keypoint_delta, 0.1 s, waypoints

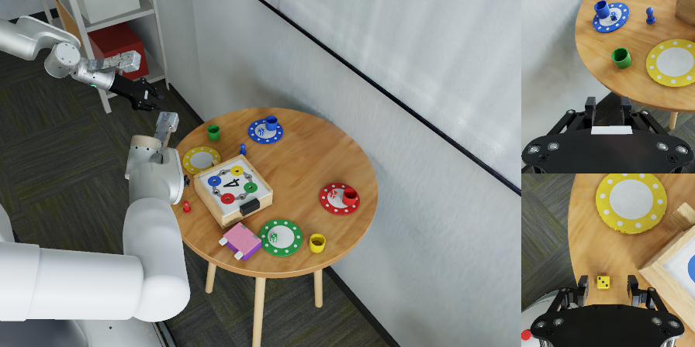R -203 854 712, 8 86 50, 99 0 -14, 42. L -271 770 932, 74 64 21, -3 34 -94, 26. Camera 911, 2 75 66, 100 -2 0

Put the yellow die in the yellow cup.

R499502509498500497498500499 L501501500499501496499498504
